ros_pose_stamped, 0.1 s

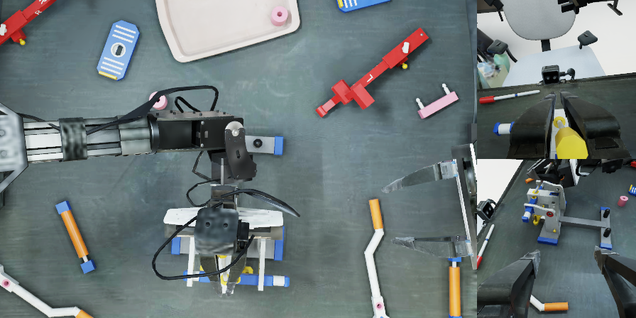R -45 -209 185, -16 91 -39, 99 17 -1, 58. L -145 14 154, -96 2 -28, 3 100 -4, 3. Camera 3 6 871, 3 -2 -100, 0 -100 2
right_pose: {position: {x: -0.0453, y: -0.2091, z: 0.1853}, orientation: {x: -0.540, y: -0.634, z: -0.354, w: 0.425}}
right_gripper: {position: 0.0584}
left_pose: {position: {x: -0.1451, y: 0.0139, z: 0.1541}, orientation: {x: -0.024, y: -0.799, z: 0.005, w: 0.601}}
left_gripper: {position: 0.0028}

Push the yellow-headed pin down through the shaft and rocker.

right_pose: {position: {x: -0.0452, y: -0.2091, z: 0.1852}, orientation: {x: -0.540, y: -0.634, z: -0.354, w: 0.425}}
right_gripper: {position: 0.0592}
left_pose: {position: {x: -0.1455, y: 0.0123, z: 0.1629}, orientation: {x: -0.033, y: -0.814, z: 0.015, w: 0.579}}
left_gripper: {position: 0.0022}
